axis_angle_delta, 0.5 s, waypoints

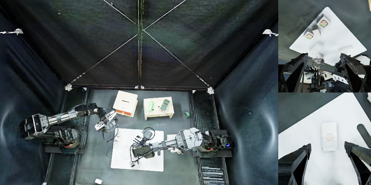R -8 -50 79, 44 -27 -85, -54 -84 -1, 62. L 54 163 174, -32 -39 -86, 68 -73 8, 62. Camera -206 -7 1256, 44 1 -90, 2 -100 1

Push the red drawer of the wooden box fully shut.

right position: -0.3 -0.2 -0.6; rotation: -0.90 -0.15 0.41 0.9; gripper: 6.3
left position: -0.3 0.1 -0.2; rotation: 0.95 0.25 -0.19 0.7; gripper: 6.3
